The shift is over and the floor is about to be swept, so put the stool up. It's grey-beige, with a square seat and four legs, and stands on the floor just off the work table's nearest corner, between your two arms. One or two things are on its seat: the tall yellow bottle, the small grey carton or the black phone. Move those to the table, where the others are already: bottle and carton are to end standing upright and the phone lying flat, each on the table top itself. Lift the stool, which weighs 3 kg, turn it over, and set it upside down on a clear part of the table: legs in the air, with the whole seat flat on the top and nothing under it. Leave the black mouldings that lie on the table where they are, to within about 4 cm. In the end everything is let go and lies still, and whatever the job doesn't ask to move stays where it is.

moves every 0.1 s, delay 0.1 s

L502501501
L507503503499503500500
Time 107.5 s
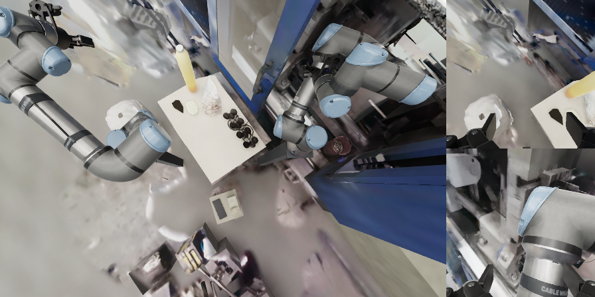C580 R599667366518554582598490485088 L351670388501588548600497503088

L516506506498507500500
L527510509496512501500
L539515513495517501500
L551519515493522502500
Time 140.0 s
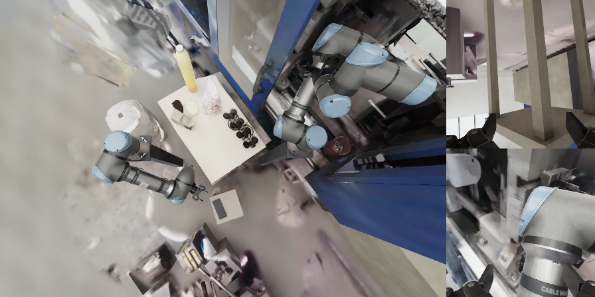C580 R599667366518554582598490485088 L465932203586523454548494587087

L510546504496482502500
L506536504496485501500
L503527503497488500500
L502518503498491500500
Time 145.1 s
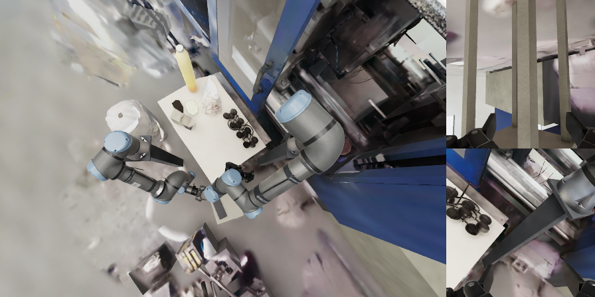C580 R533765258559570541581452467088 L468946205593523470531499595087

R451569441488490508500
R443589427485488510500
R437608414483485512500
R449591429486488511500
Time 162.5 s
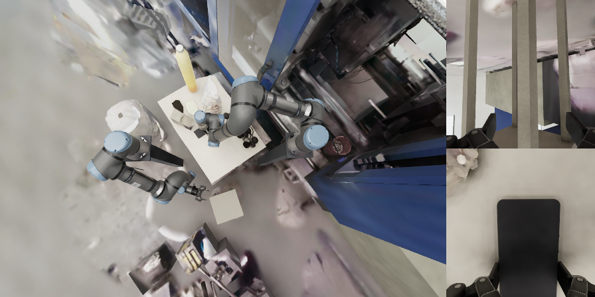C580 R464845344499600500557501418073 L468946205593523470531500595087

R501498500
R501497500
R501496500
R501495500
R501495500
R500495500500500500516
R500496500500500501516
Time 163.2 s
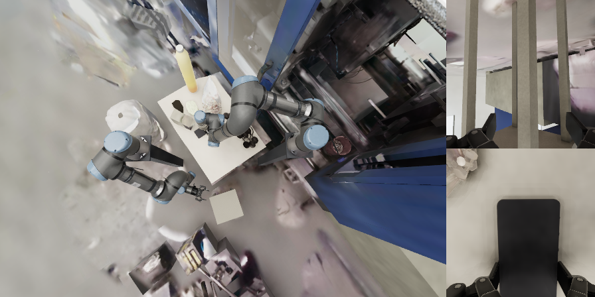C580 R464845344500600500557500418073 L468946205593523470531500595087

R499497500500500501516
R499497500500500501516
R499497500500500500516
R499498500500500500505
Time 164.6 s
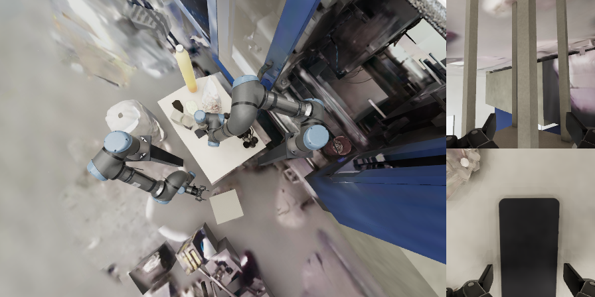C580 R464842344499600500557501418088 L468946205593523470531500595087

R501420500
R502434500
R502452500
R502472500
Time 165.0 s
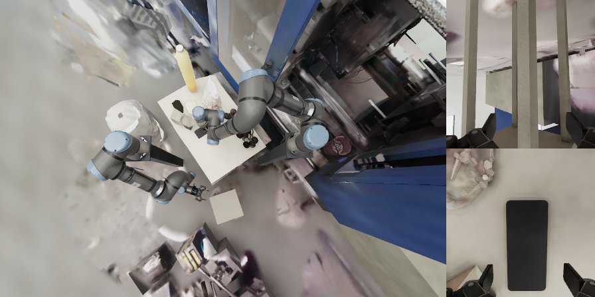C580 R464825344499600500557501418088 L468946205593523470531500595087

R502486500
R501494500
R501497500
hold
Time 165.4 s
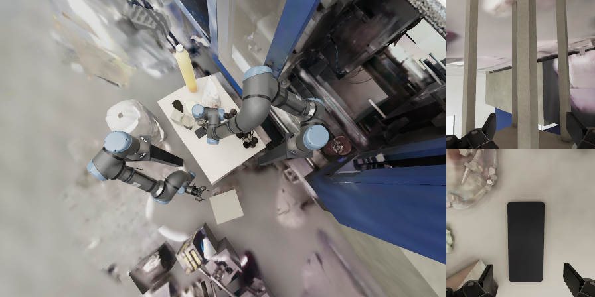C580 R464822344499600500557501418088 L468946205593523470531500595087

hold
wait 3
R501503495501498499500
R504508481504492495500
R508515461508483489500
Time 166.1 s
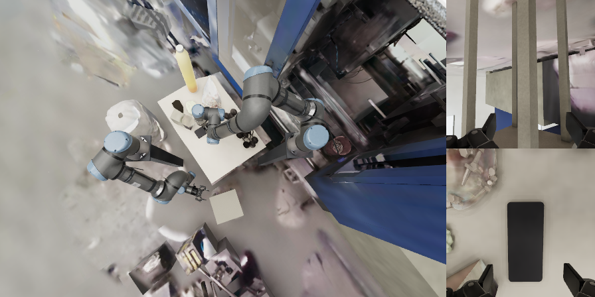C580 R464822343500600501558501418088 L468946205593523470531500595087

R516522438514471482500
R523526418520459476500
R529525402526447471500
R535519392532437467500
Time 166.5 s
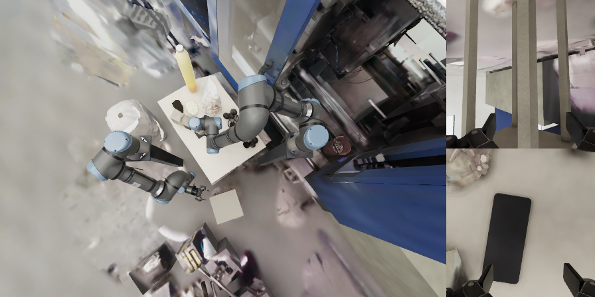C580 R468827328513598515577499436088 L468946205593523470531500595087

R537511386537428465500
R536500382540422463500
R533489380543419464500
R528479379544419465500
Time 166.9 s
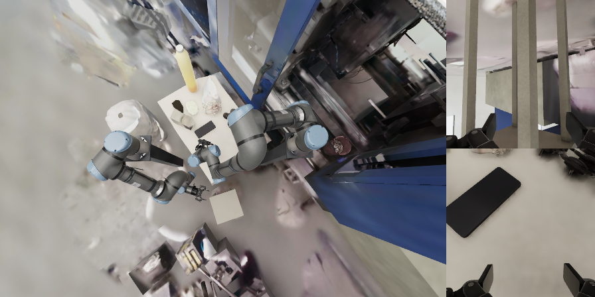C580 R477829300519582554598484489088 L468946205593523470531500595087

R523472380544421468500
R519470383543426471500
R516470390539434476500
R513475404533446481500
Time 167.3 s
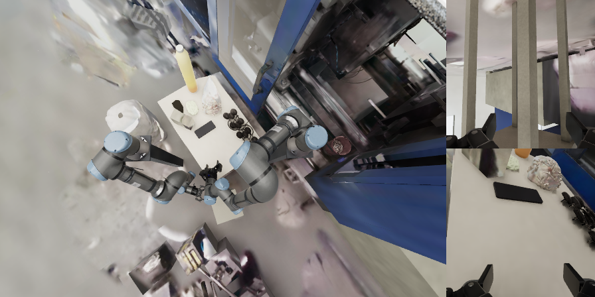C580 R483823272491554584580454538088 L468946205593523470531500595087

R510481426525460486500
R507488451516474491500
R504494471510485495500
R503497485505492498500
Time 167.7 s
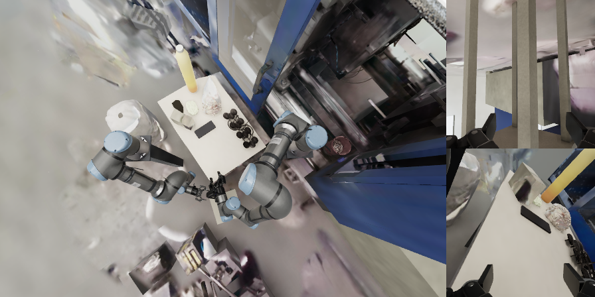C580 R485818255469540586560438550088 L468946205593523470531500595087

R501499493503496499500
R501500497
hold
hold
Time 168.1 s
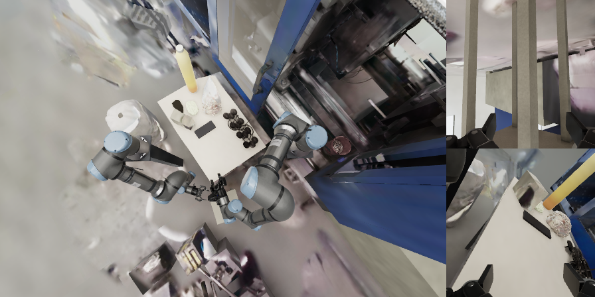C580 R486818254467538586558436551088 L468946205593523470531500595087

hold
R500502498502498499500
R503505492507492496500
R507511482517482491500
R513518468528470485500
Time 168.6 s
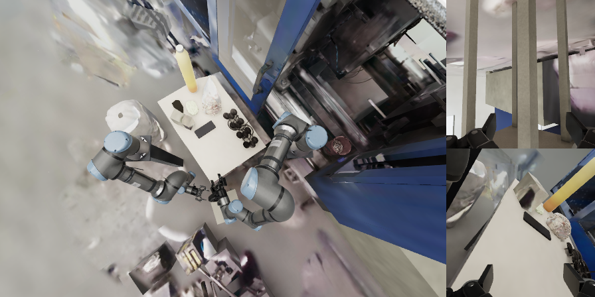C580 R486819253464535586554433550088 L468946205593523470531500595087

R519526452541458479500
R526536434553448474500
R534547417564439470500
R546561401574433469500
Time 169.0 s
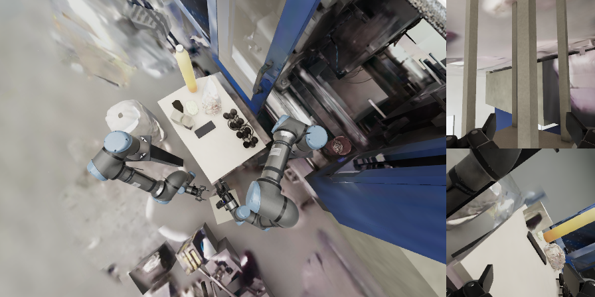C580 R491825240437514577523410536088 L468946205593523470531500595087

R539552420560447476500
R552565414566444477500
R566581414571441478500
R556568432557453483500
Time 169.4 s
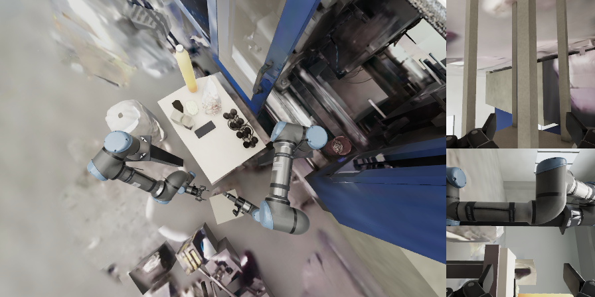C580 R502839219408498540496401485088 L468946205593523470531500595087

R571585434565449484500
R583599443570446487500
R569581458557457490500
R578593469562454492500
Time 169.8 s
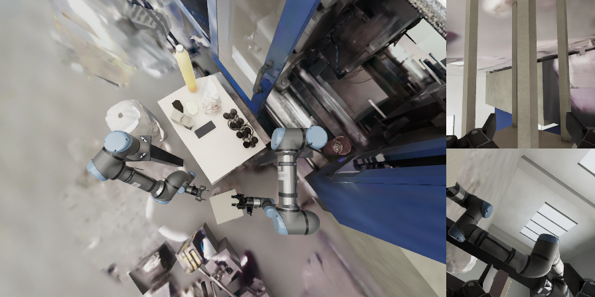C580 R519860203400501495503425434088 L468946205593523470531500595087

R581599484563454494500
R583604498565453496500
R564582503551464498500
R556575513547467499500
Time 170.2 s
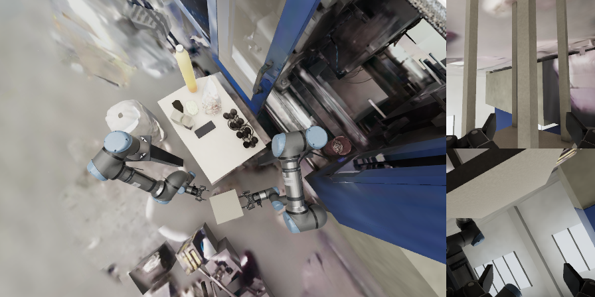C580 R538883198409517462530466411088 L468946205593523470531500595087

R545562518539473500500
R534549517531479500500
R523533513521486501500
R513520509512492501500
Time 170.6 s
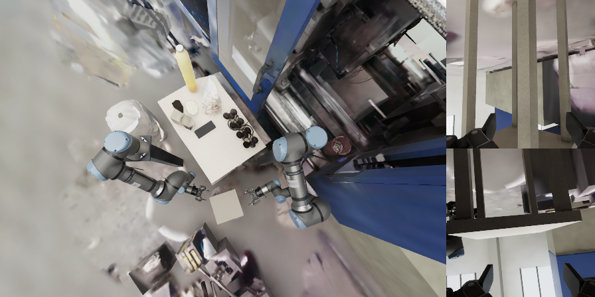C580 R548898202418531451549493413088 L468946205593523470531500595087

R507510505506496500500
R503504502503498500500
hold
hold
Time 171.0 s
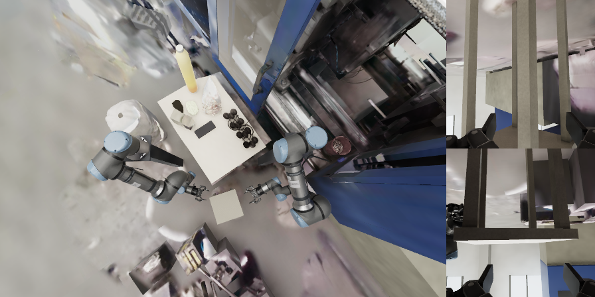C580 R550900203420533450552498415088 L468946205593523470531500595087

hold
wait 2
R500506497
R500524489500499499500
R501549479501496498500
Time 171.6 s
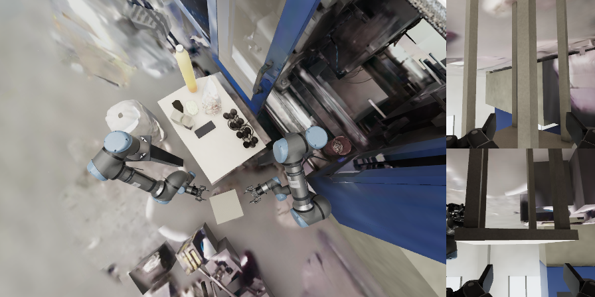C580 R550901203420533450553498415088 L468946205593523470531500595087

R500574468502493497500
R499591457502490497500
R497597448502488499500
R494593444500486501500
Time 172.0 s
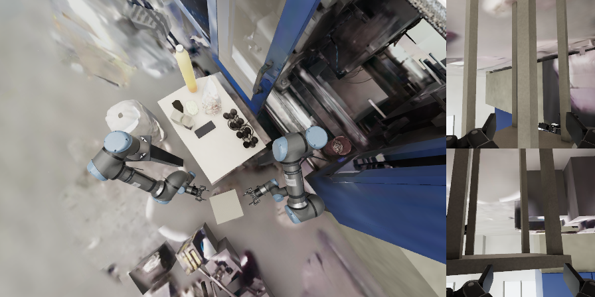C580 R550919195424536446558498418088 L468946205593523470531500595087

R491580445499486503500
R490562451498487505500
R491543462498490505500
R493526476499493504500
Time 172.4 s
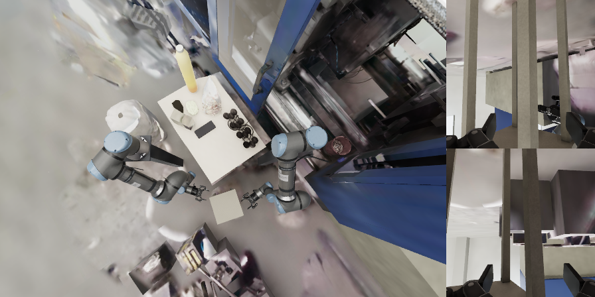C580 R549938182430534437567499425088 L468946205593523470531500595087

R496514486499496503500
R497507494
R499504498
R499502500
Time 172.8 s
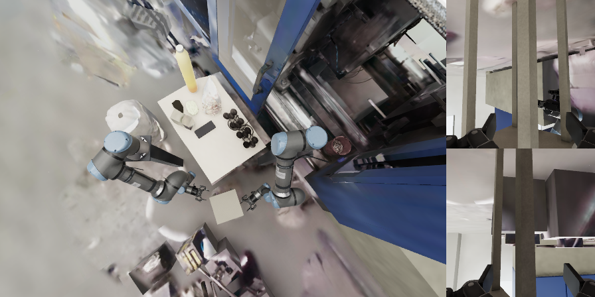C580 R548941178431532435569500428088 L468946205593523470531500595087

hold
hold
hold
hold
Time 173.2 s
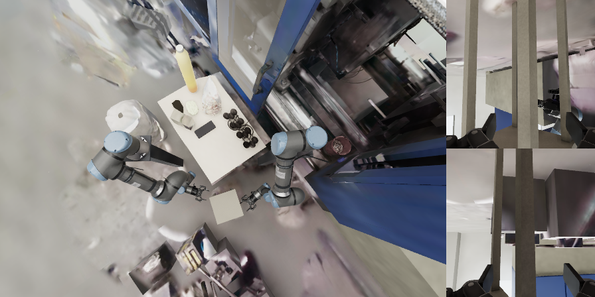C580 R548941178431532434569500428088 L468946205593523470531500595087

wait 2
R496502496 L505502498
R492504493 L510503496500499500500
R488506489 L515505494
R485508487 L518506494
R483509486 L520506493500498500500
R486507489 L516505495
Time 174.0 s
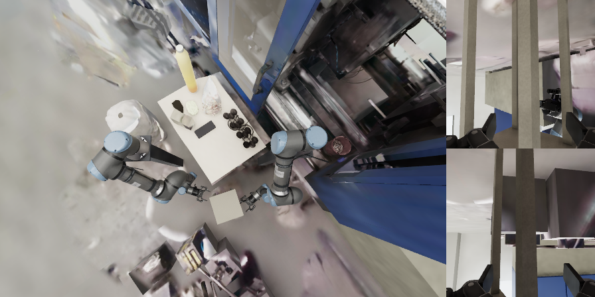C580 R545943176431532434569500428088 L471947203593523471530500595087

R486507488 L517505495
R486506488 L517505495
R485507486 L519505495
R484507485 L520505494
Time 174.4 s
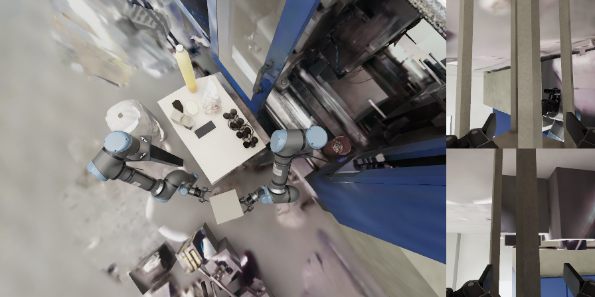C580 R541944173431532434569500428088 L476948201593523472529500596087

R484507485 L520505494
R485507486 L519505495
R486506487 L517505495
R489505490 L514504496
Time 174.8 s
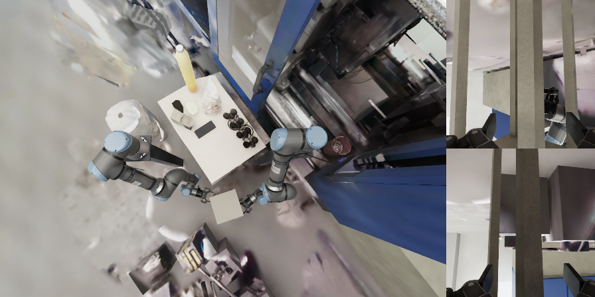C580 R538946169431532434569500428088 L480949200593523472529500596087

R492504492 L511503497
R495503495 L507502499
R497502497 L504501500
R499501499 L502501500
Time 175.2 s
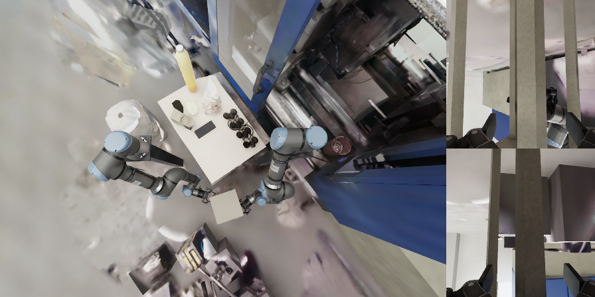C580 R536947167431532434569500428088 L483950199593523472529500596087

hold
R500500500501500499480 L500501501
R500500500501500499480
R500499500500500499460 L499500501500500500460
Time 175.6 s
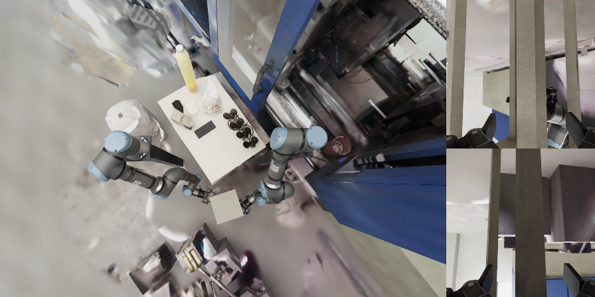C580 R536948168432532435569500428088 L483950199593523472529500596087

R500498498500500500460 L499500501500500500460
R500498498500500500460 L499500500500500500460
R500499498500500500460
R500499499500500500460 L501499499500500500460
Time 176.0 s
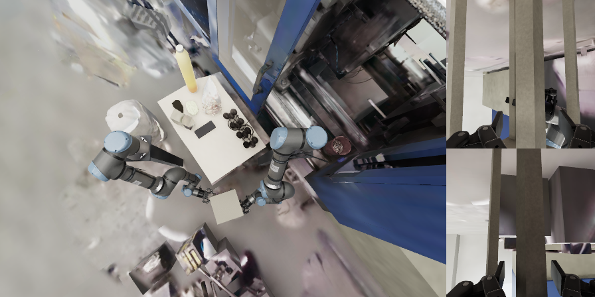C580 R536947167432533435569500428049 L483950200593523472529500596059

R500500500500500500460 L501499499500500500460
R500500500500500500460 L501499499500500500460
R500500500500500500464 L501499499500500500460
R500500501500500500466 L501499499500500500464
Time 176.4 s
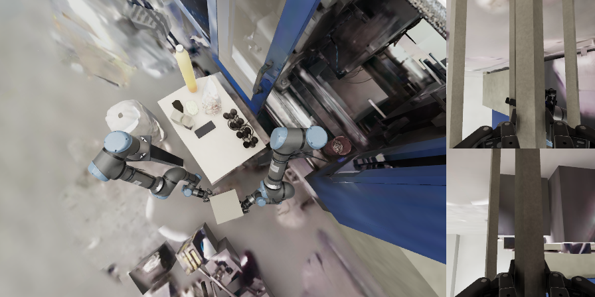C580 R536947167432533435569500428035 L483951200593523472529499596036

R500500501500500500466 L501499499500500500464
R500500501500500500466 L501499499500500500464
hold
hold
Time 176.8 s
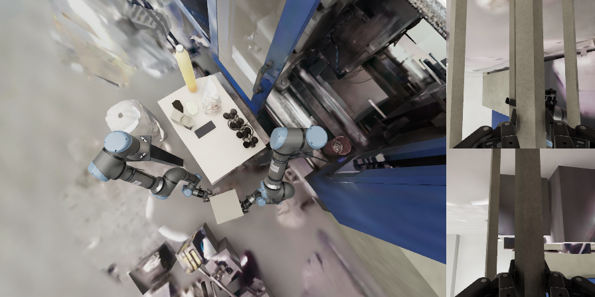C580 R536947167432533435569500428035 L483951200593523472529499596036

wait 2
R500493500 L501491499
R499485500 L500483499
R499475499 L500474499
R498467498499501501490 L499466499
R496461497 L498460499499501500490
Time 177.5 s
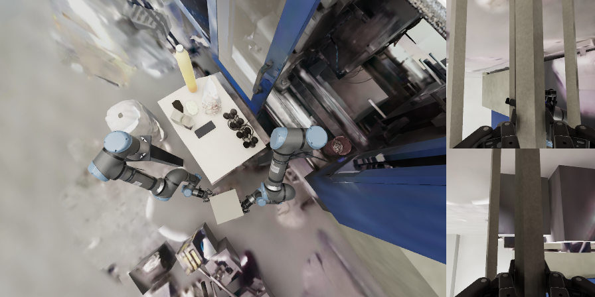C580 R536944168432533435569500428035 L482947200593524472529499596036

R495457497498501502490 L497455499
R493453497498502502490 L496451500498502501490
R491450497498502502490 L495448500498502502490
R493461497498502502490 L496460500498502501490
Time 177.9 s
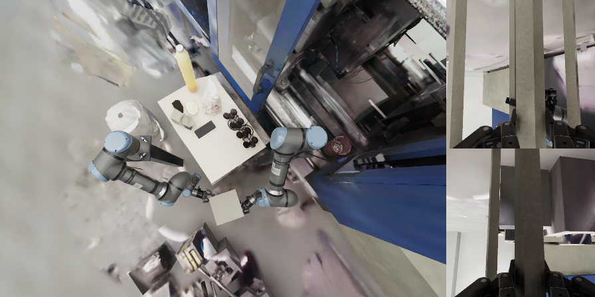C580 R534934167431531435569501427035 L481936200593524471530500595036

R494472498 L497471500
R496484498 L499483500
R498491499 L500491500
R499495499 L500495500
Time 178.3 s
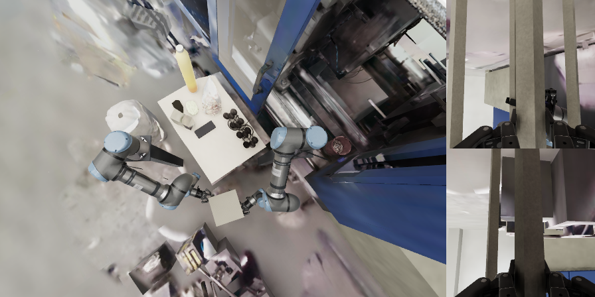C580 R533927167430530435568501427035 L481930200592525470531501595036

R499497499 L501497499
R499498498 L501498499
hold
hold
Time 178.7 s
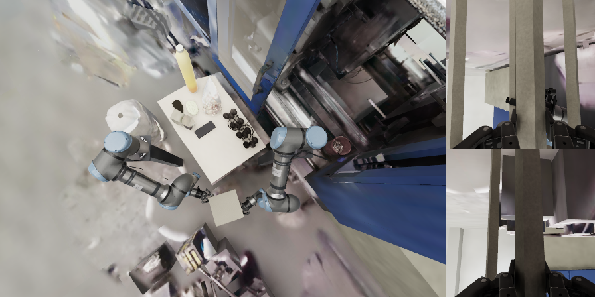C580 R533927167430530436568501426035 L480929200592524470531501595036

hold
R497487499499501501490 L498486501499501501490
R493474498 L496472502498501502490
R489460498497502502490 L492458503497502503490
R486451498497503503490 L490449504496503504490
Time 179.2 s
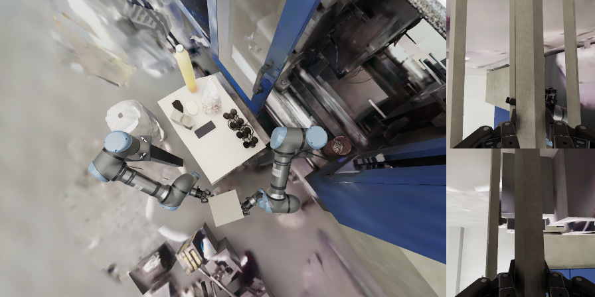C580 R532923166429529436567501426035 L480925200591525468532503595036

R484445498495504504490 L488442505496503504490
R482441498495504505490 L487438505495504505490
R479438498494505506490 L485435506494504506490
R478435499493505506490 L484432507493505506490
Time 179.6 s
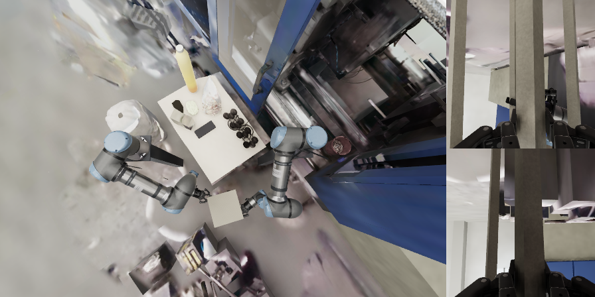C580 R528909166426523437565500424035 L477911201589527464535508593036

R475430499491505507490 L482428508491505507490
R474425500490506508490 L481424510490505508490
R472419502488506509490 L480420511488505509490
R471415503486506510490 L479416513486505510490
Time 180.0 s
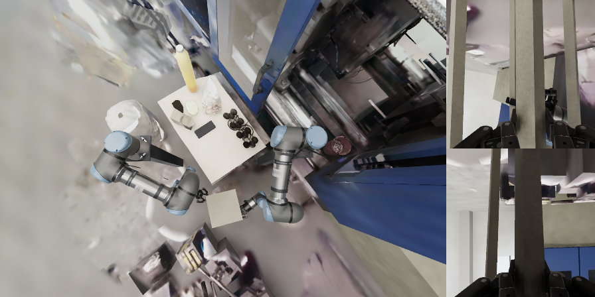C580 R522892165422514439561498421035 L473894203586529458538517591036

R472411507484506510490 L479415515484505510490
R479431506487504508490 L484435512487504508490
R480430508486504508490 L485435513486504508490
R483427511483503509490 L487436515484503509490
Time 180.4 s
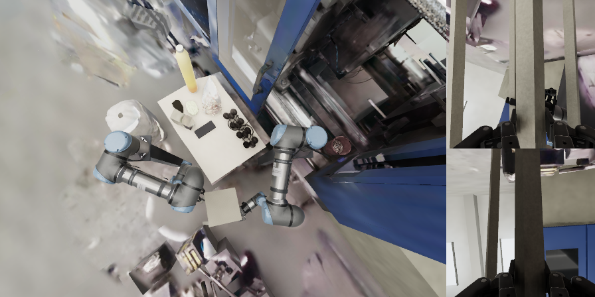C580 R516873166419501442558493419035 L468875206582530451540531586036

R485420515480503509490 L488431517481503510490
R489413520476502510490 L491429520477502510490
R492409524474502510490 L493429521474501510490
R496430520479501508490 L496446517479501508490
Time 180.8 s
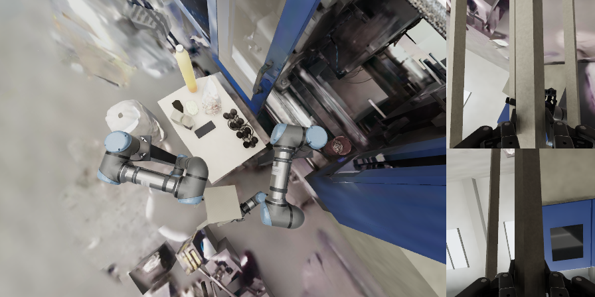C580 R513853170418485445557483420035 L465859210578528444539548579036

R500431524478500508490 L499449518478500507490
R503430527476500507490 L501451520476500507490
R506426532473500508490 L504451522473500507490
R509423536471500508490 L507450523471500508490
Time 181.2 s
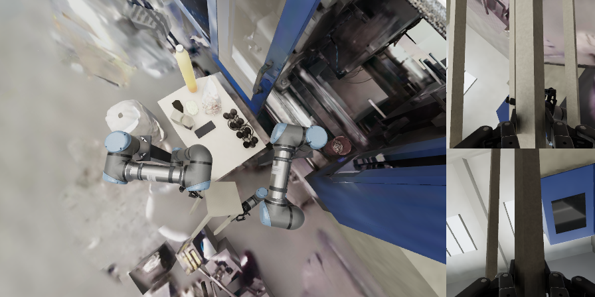C580 R513836176419469450558472424035 L465846214576521439536565567036

R511425538470500507490 L509452524470500507490
R513427540470500507490 L511454524470500507490
R514430541469501507490 L512457525470501507490
R514432543469502506490 L513459525470501507490
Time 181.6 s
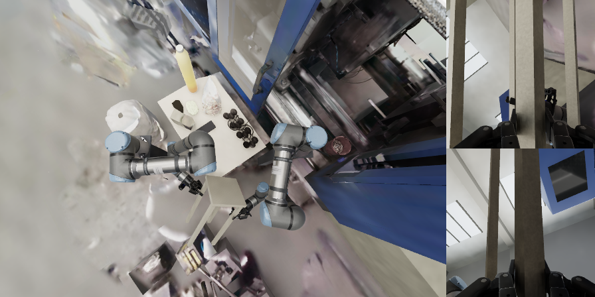C580 R516818184422452460561457433035 L467834220575509435531582548036

R512445538474502505490 L511467521475502506490
R510458532479502504490 L509475518480502505490
R508469526484502503490 L507481514484502504490
R506476521487502502490 L506485512487501503490
